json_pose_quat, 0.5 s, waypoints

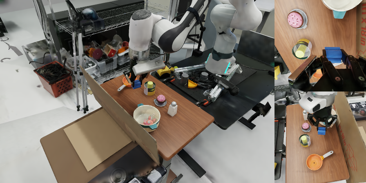R 611 -52 124, -1 -11 -99, 99 -13 0, 40. Camera 984 508 655, -42 -63 -66, -83 56 0
{"arm": {"position": [0.611, -0.052, 0.124], "rotation": [0.039, 0.752, 0.657, -0.042], "gripper": 0.040}}

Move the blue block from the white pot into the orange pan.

{"arm": {"position": [0.563, -0.191, 0.102], "rotation": [0.026, 0.918, 0.390, -0.063], "gripper": 0.000}}
